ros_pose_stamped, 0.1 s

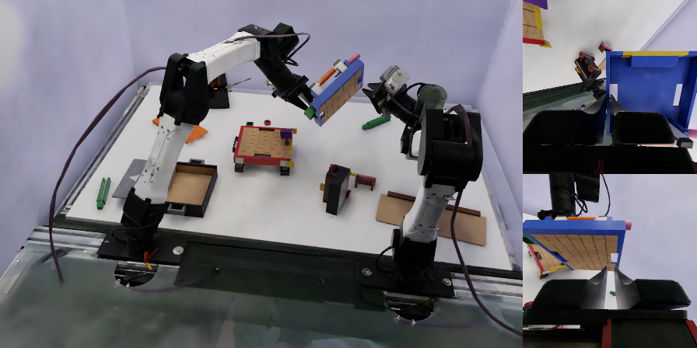R 371 -197 276, 62 76 22, 56 -61 55, 14. L 344 -63 211, 1 -64 -77, 52 -65 55, 6. Camera -714 -79 863, 77 11 -63, 14 -99 0
right_pose: {position: {x: 0.3705, y: -0.1968, z: 0.2765}, orientation: {x: -0.461, y: -0.424, z: -0.771, w: 0.113}}
right_gripper: {position: 0.0140}
left_pose: {position: {x: 0.3440, y: -0.0632, z: 0.2107}, orientation: {x: 0.905, y: 0.257, z: -0.087, w: 0.328}}
left_gripper: {position: 0.0060}

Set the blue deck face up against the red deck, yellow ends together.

right_pose: {position: {x: 0.3789, y: -0.2030, z: 0.2896}, orientation: {x: -0.458, y: -0.408, z: -0.784, w: 0.089}}
right_gripper: {position: 0.0138}
left_pose: {position: {x: 0.3423, y: -0.0616, z: 0.2130}, orientation: {x: 0.906, y: 0.258, z: -0.084, w: 0.326}}
left_gripper: {position: 0.0000}
